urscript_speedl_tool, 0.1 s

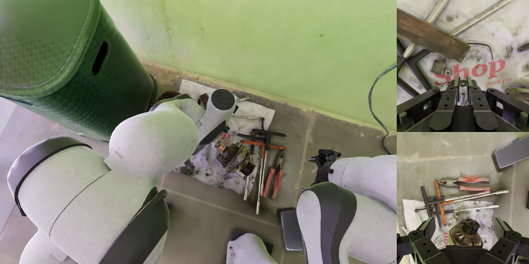R 326 586 -7, 1 100 3, -34 3 -94, 85. L 70 843 206, 0 100 0, 82 0 -57, 10. Camera 921, 0 98 21, 100 0 0

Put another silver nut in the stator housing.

speedl(in_tool([0.000, 0.000, 0.000, 0.00, 0.00, 0.00]), a=5) # right
rq_move(0) # right
speedl(in_tool([-0.006, -0.037, -0.085, 0.05, -0.02, 0.26]), a=5) # left
rq_move(254) # left
